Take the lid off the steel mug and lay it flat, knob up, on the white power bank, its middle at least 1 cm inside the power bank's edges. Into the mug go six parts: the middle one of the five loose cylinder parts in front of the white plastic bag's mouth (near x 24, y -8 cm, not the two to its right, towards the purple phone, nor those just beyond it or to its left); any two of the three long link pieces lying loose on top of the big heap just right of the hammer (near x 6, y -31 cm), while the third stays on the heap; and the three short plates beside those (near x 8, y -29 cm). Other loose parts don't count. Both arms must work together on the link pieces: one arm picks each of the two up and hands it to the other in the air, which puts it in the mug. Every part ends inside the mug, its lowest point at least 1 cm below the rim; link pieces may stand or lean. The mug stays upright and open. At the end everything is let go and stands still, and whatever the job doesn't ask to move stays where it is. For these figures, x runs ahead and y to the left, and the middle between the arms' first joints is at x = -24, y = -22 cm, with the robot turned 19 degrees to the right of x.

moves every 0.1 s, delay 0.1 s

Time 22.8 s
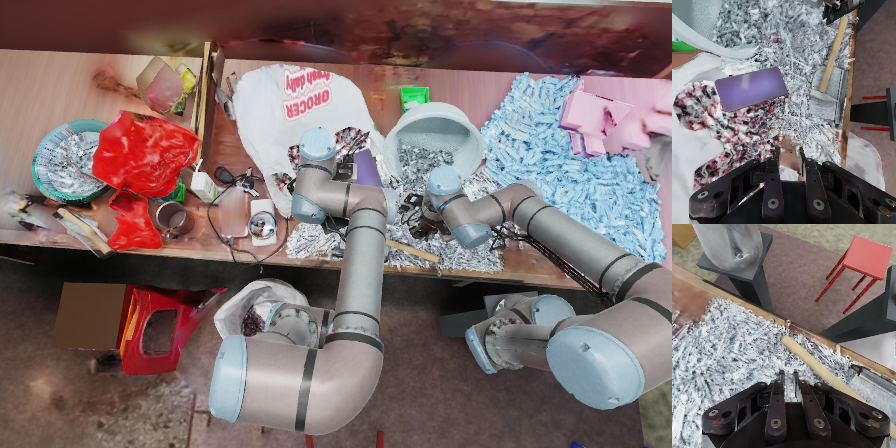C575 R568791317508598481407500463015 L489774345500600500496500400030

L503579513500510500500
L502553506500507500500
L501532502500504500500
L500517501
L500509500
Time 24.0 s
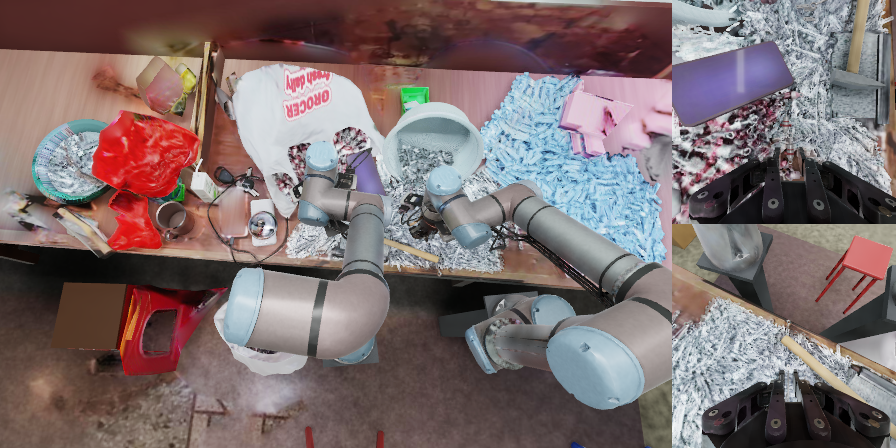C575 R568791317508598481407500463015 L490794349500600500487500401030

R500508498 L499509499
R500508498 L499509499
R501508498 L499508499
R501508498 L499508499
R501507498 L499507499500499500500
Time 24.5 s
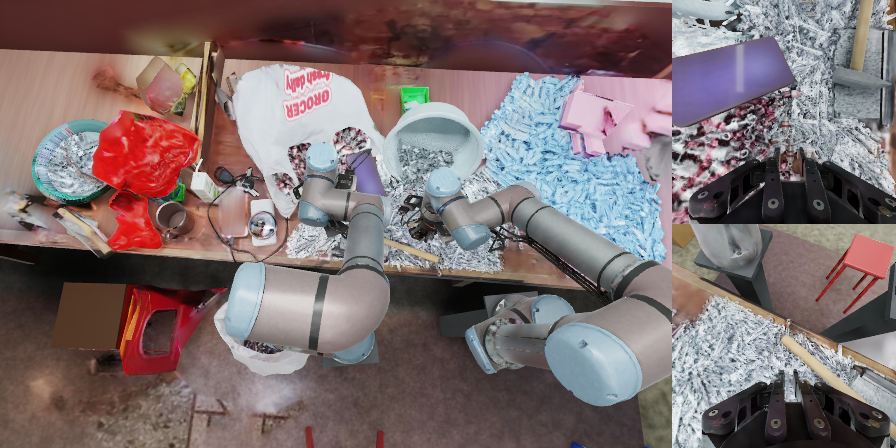C575 R568793317508598481407500463015 L490796349500600500488500401030

R501507499 L499507499
R500506499 L499506499
R500506499 L499506500
R500505499 L499505500
R500505499 L499505500500499500500
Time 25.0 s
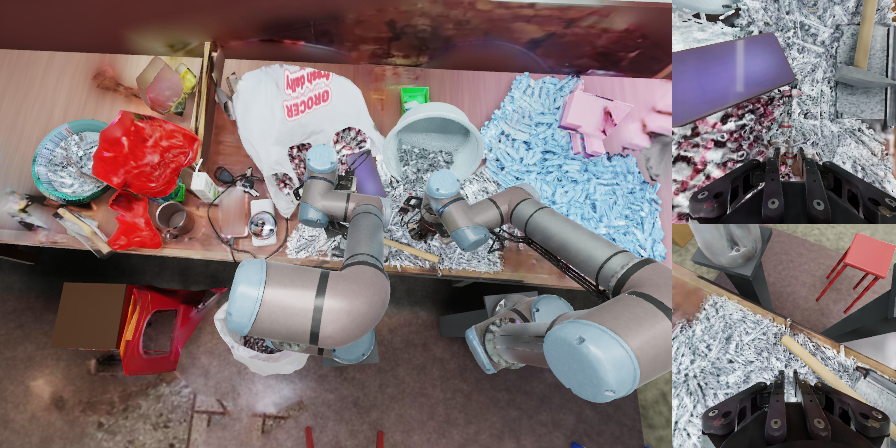C575 R568795317508598481407500463015 L490798349500600500489500401030

R501505499 L499505499
R501505499 L499505499
R501505499 L499505499
R501505499 L500505499
R501505499 L500505499500499500500
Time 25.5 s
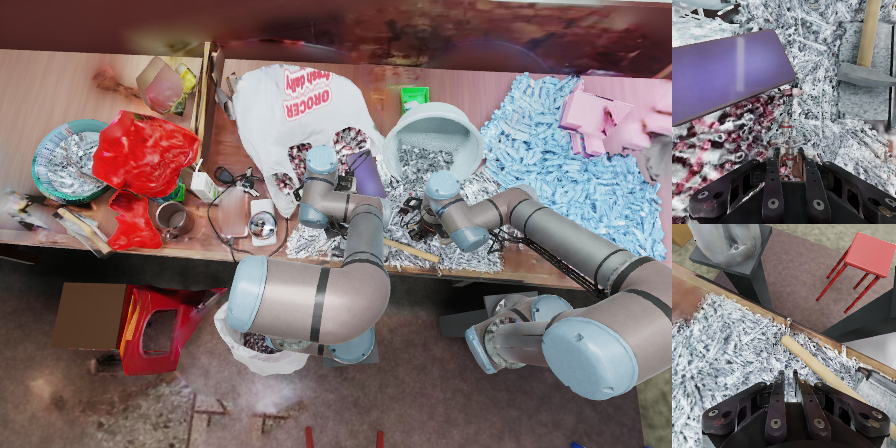C575 R568796316508598481407500463015 L490799349500600500489500401030

R500505499 L500505499
R500504499 L500504499
R500503499 L499503500
R500502499 L499502500
hold
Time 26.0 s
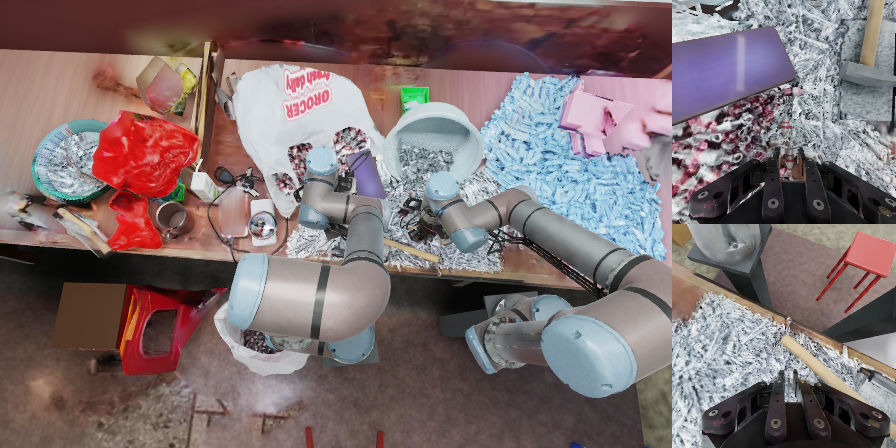C575 R568797316508598481407500463015 L490800349500600500490500400030

hold
hold
hold
R500501500 L500501500
hold
hold
hold
hold
hold
L500501499
hold
hold
hold
hold
hold
L500501500
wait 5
L500499500
L500498500
L500498500
L500498500
R500500500499500500485 L500498500500500500469
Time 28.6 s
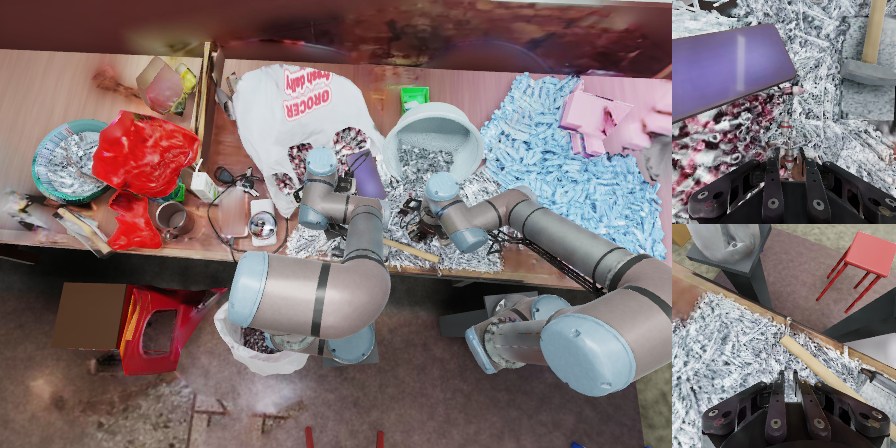C575 R568798316508598481407500463015 L490801348500600500490500400031

R500500500499500500485 L500498500500500500469
R500500500499500500485 L501498501500500500469
hold
R501500500500500500494 L500499501500500500479
R501500500500500500494 L500499501500500500479
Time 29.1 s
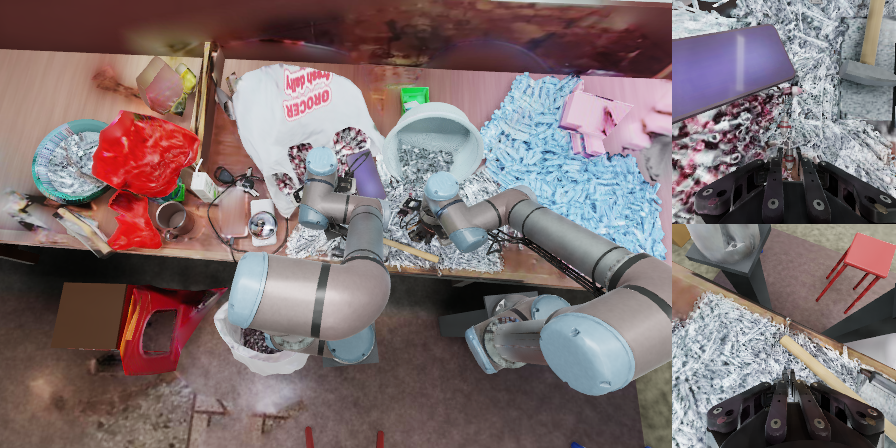C575 R568798316507598481407500463006 L490801348500600500490500400021

R501500501500500500494 L500499501500500500479
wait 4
R501477500 L500478501
R500454500 L499457501
R485444496 L484447495
R468441493 L469444489
R454445489 L454447484
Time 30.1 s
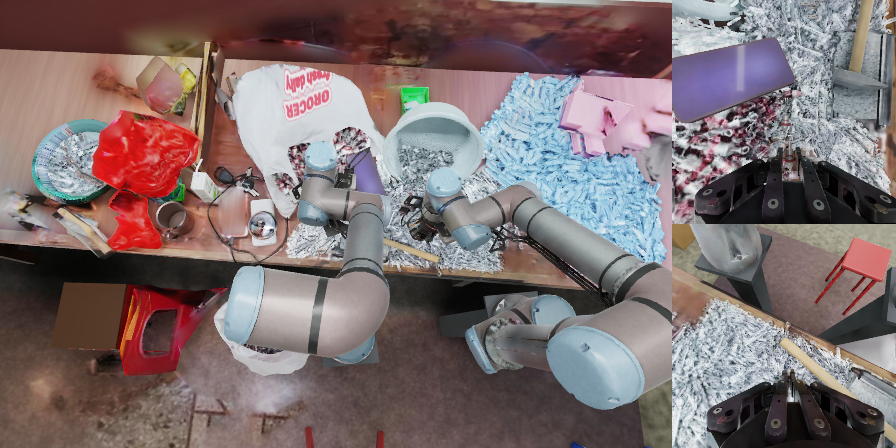C575 R566788315508598480407500463006 L488791348500600500490500400021

R444448486 L445450480
R455461489 L456463484
R468473492 L469475488
R481485495 L482486493
R491492497 L491493496
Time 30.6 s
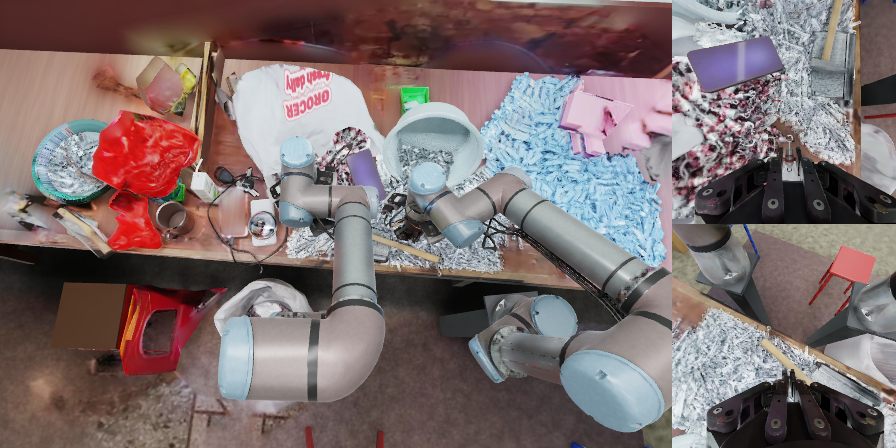C575 R553776312508598480407500463006 L476779344500600500490500400021

R496496499 L495497498
L498499499
R502500501
R503501502
R503502502
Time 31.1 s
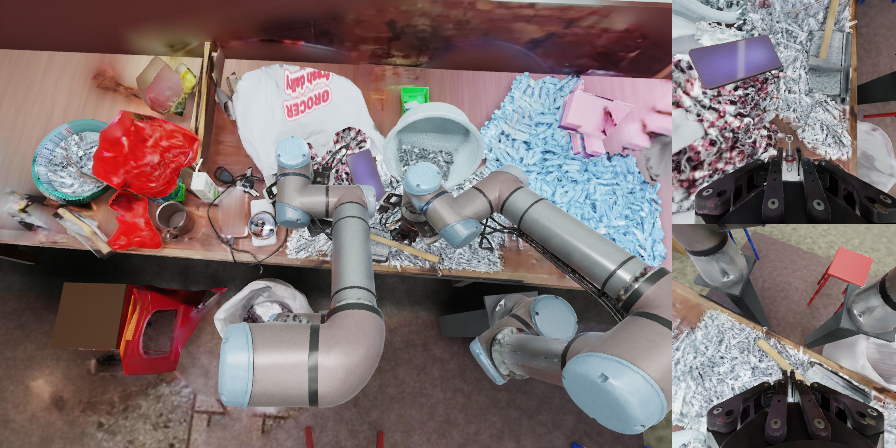C575 R551775312508598480407500463006 L475779343500600500490500400021

R503502502
R503502502
R503502502
R503502502
R503502502
R503502501
R503502500
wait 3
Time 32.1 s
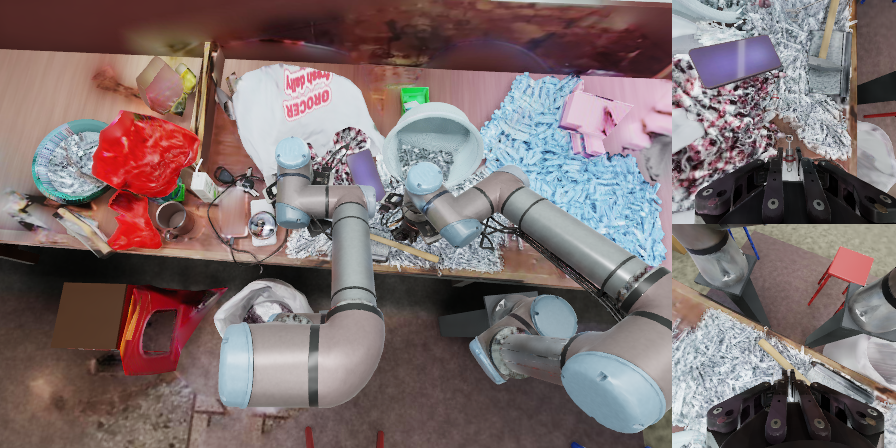C575 R552776312508598480407500463006 L474779343500600500490500400021

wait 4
L494498503500498500490
L476492510500495500490
L449483519500490500490
L415474525500484500490
L380466526500479500490
L397472520500482500490
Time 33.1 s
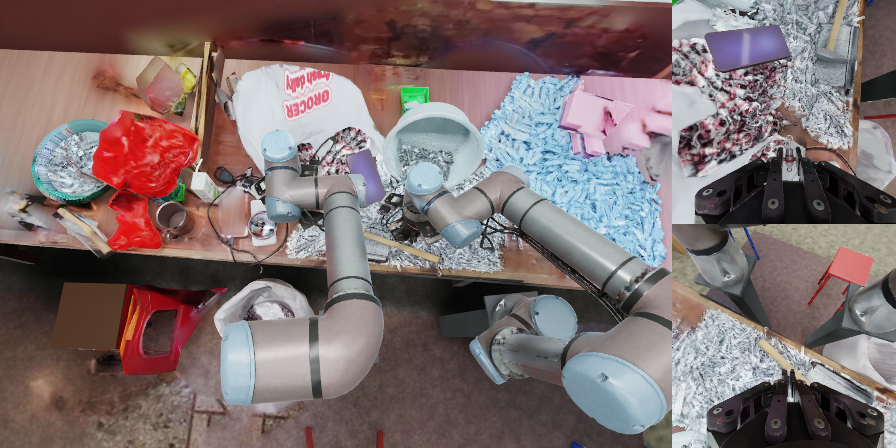C575 R552775312508598481407500463006 L461774348500600500500500400021

L372469511500480500490
L351468497500477500490
L377475493500482500490
L359474478500479500490
L396482479500485500490
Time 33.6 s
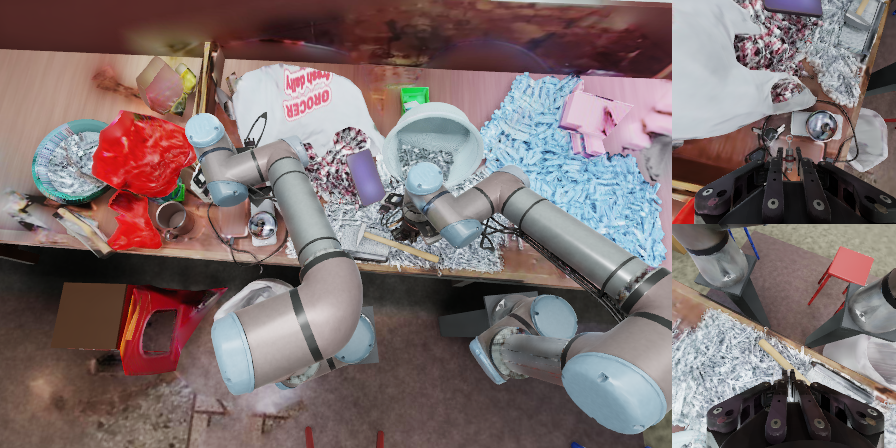C575 R552775312507598481407500463006 L422765350500600500521500402021

L382481465500483500490
L378482454500482500490
L403486460499486500490
L408487456499487500490
L430491462499490500490
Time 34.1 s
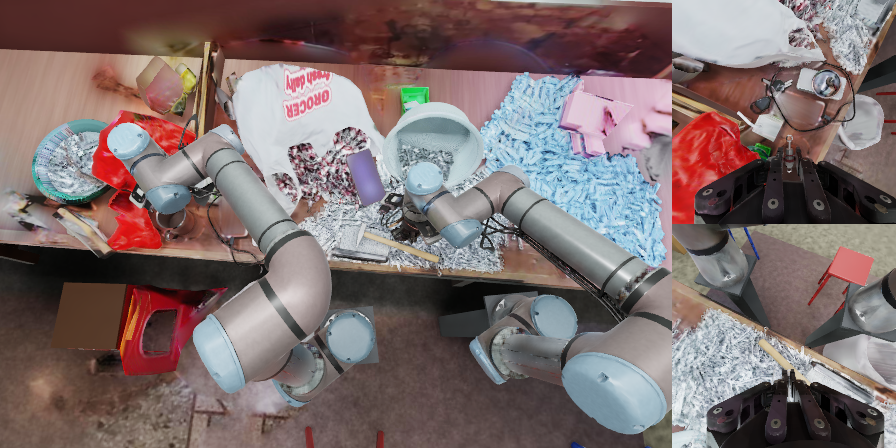C575 R552775312507598481407500463006 L388759340500600500537500407021

L451494472500493500490
L469497482500495500490
L483499490
L492500495
L496500498
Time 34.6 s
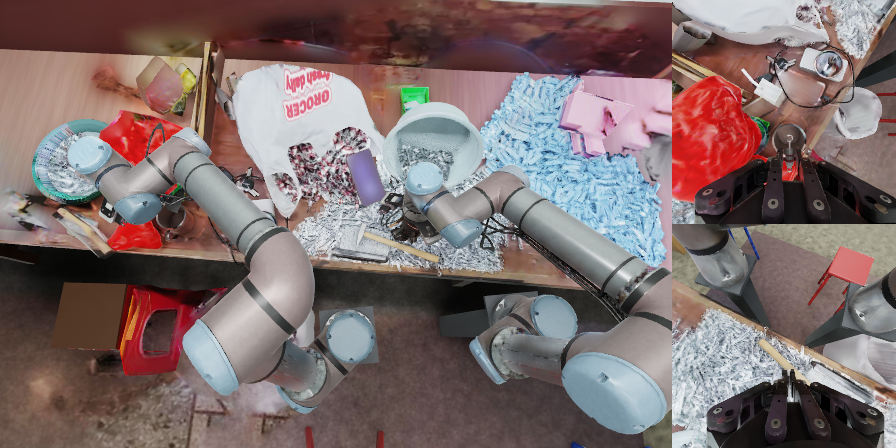C575 R552775312507598481407500463006 L376758333500600500543500410021

hold
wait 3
L500507500
L500513500
L501518500
L501523500
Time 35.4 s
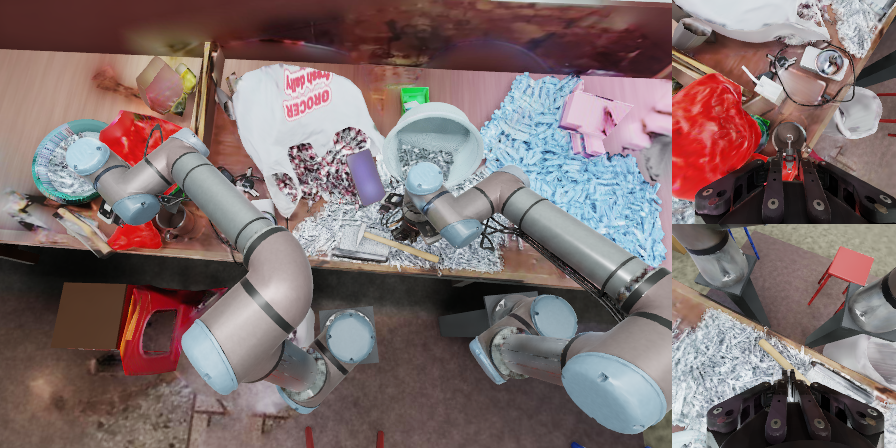C575 R552775312507598481407500463006 L376759333500600500543500410021

L501524500
L501525500
L501525500
L501525500
L501525500
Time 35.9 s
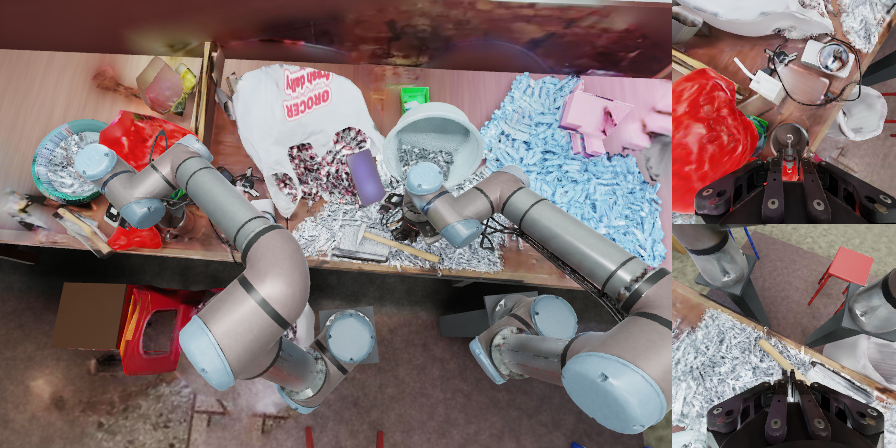C575 R552776312507598481407500463006 L376766333500600500543500410021

L501525500
L501525500
L501526500
L501526500
L501525500
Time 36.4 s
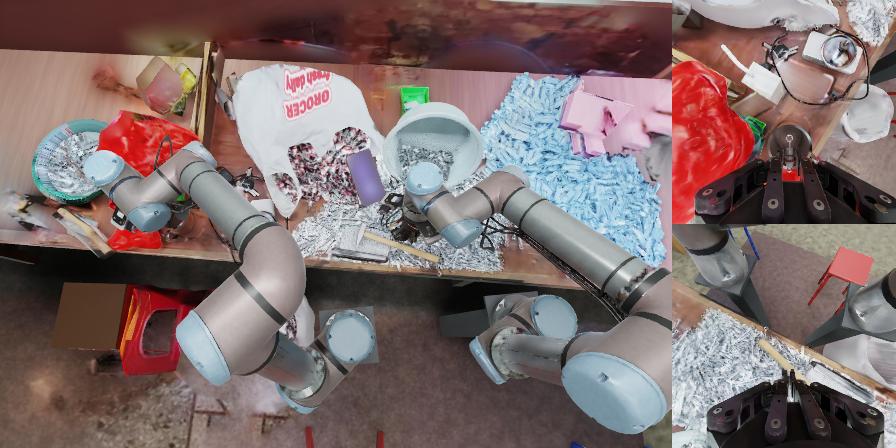C575 R552776312507598481407500463006 L376774333500600500543500410021

L501525500
L501525500
L501525500
L501526500
L500526499
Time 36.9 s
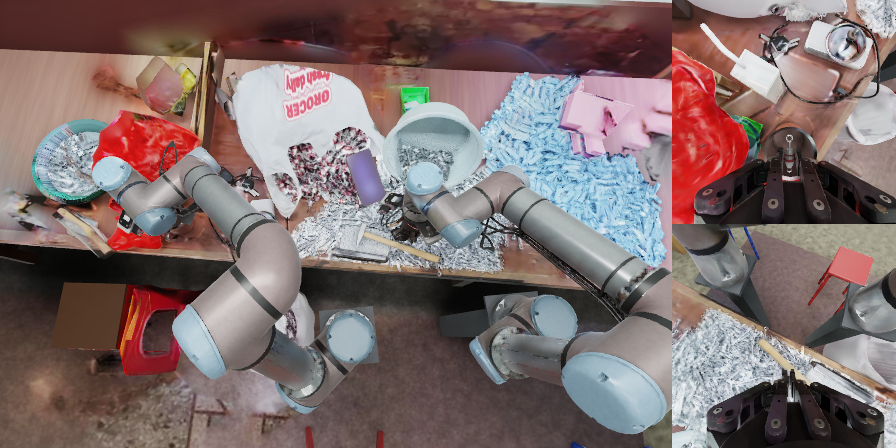C575 R552776312507598481407500463006 L376781333500600500543500410021

L501526499
L501525499
L501521499
L500517500
L500511500500500500514
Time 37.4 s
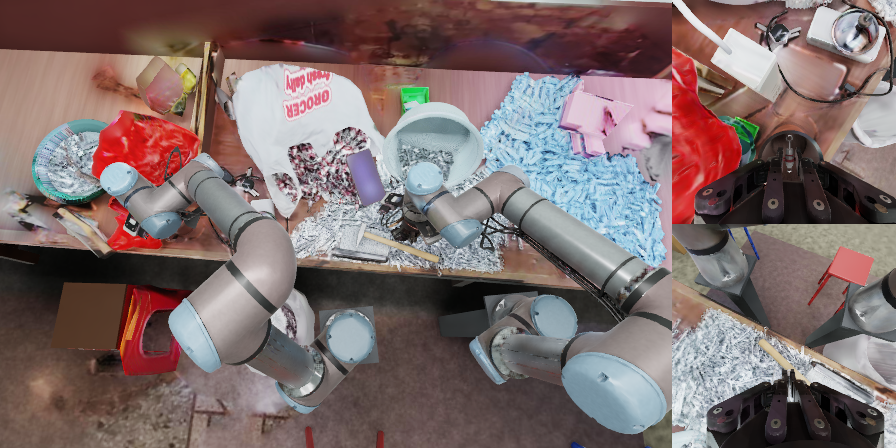C575 R552776312507598481407500463006 L376788333500600500543500410021

L500507500500500500508
L500504500500500500508
L501502500500500500508
hold
hold
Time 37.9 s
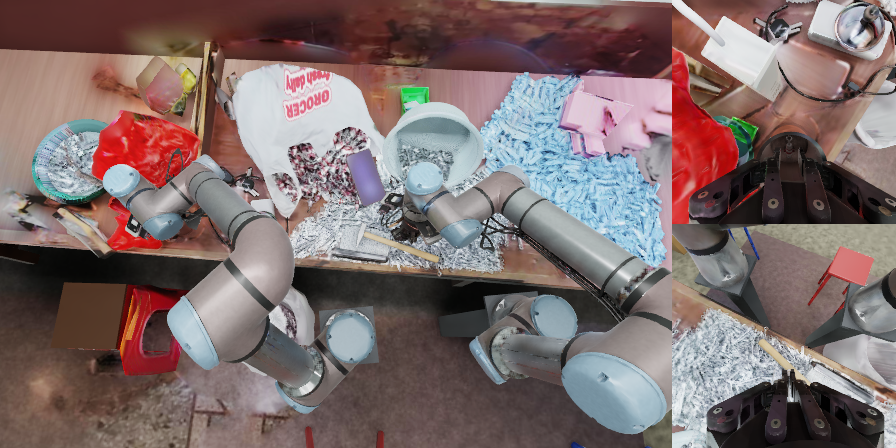C575 R552776312507598481407500463006 L376790333500600500543500410029

hold
hold
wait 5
L500482500
L500465500
L499449500
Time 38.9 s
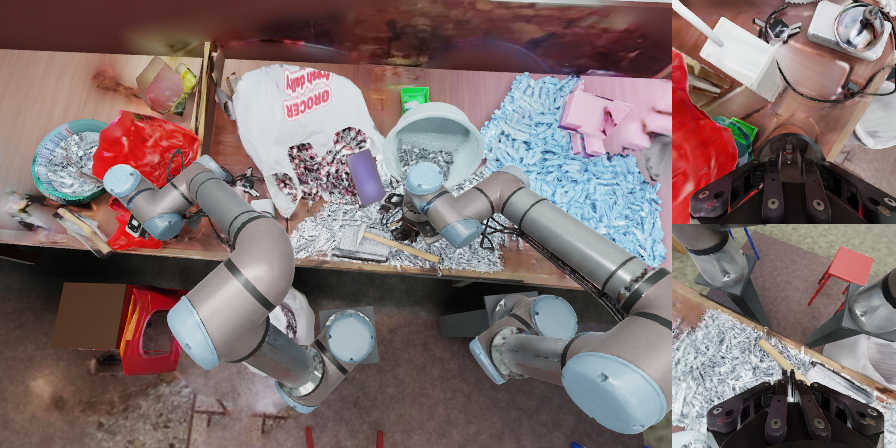C575 R552776312507598481407500463006 L376788333500600500543500410029

L499439500
L499450500
L499465500
L499479500
L499489500
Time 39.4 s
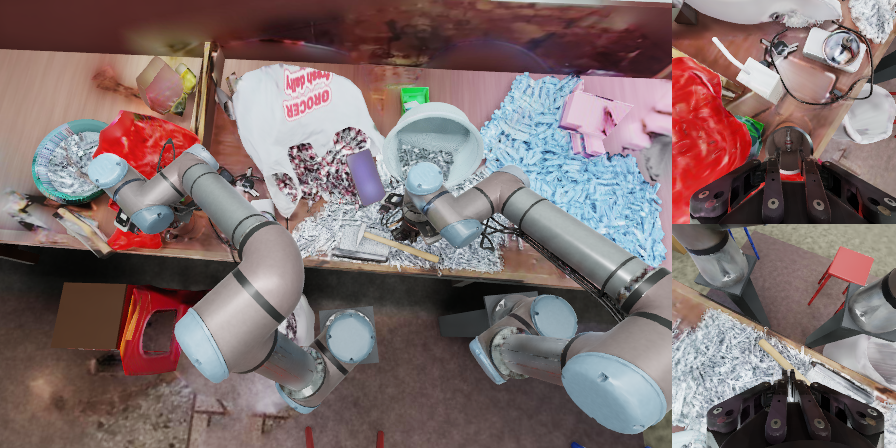C575 R552776312507598481407500463006 L376774333500600500543500410029

L499495500
L499497500
hold
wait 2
R483489502504495505494 L514485498500504500500
R466479504508490510494 L528471496500507500500
